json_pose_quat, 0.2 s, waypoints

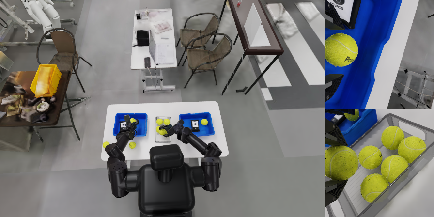R 453 -7 117, 20 51 -84, -72 -50 -47, 62. L 603 279 47, 66 5 -75, 22 -97 13, 81. Camera -81 14 1602, 46 -2 -89, -6 -100 0
{"right": {"position": [0.453, -0.007, 0.117], "rotation": [0.283, -0.867, 0.410, 0.021], "gripper": 0.062}, "left": {"position": [0.603, 0.279, 0.047], "rotation": [0.019, 0.926, 0.127, 0.355], "gripper": 0.081}}

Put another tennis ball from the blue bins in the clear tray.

{"right": {"position": [0.451, 0.017, 0.068], "rotation": [0.288, -0.869, 0.398, 0.045], "gripper": 0.051}, "left": {"position": [0.606, 0.282, 0.039], "rotation": [0.017, 0.926, 0.130, 0.354], "gripper": 0.048}}
